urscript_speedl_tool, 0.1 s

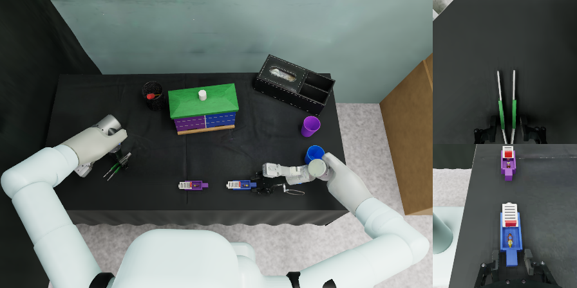R 140 1149 298, -77 64 -1, -1 0 100, 38. L -382 1162 385, -11 99 -13, -77 0 64, 35. Camera 1177, -1 93 37, 100 1 0

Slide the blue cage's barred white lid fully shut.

speedl(in_tool([-0.025, 0.002, 0.019, 0.00, 0.00, 0.00]), a=5) # right
rq_move(115) # right
speedl(in_tool([0.002, 0.002, 0.003, 0.00, 0.00, 0.00]), a=5) # left
rq_move(125) # left
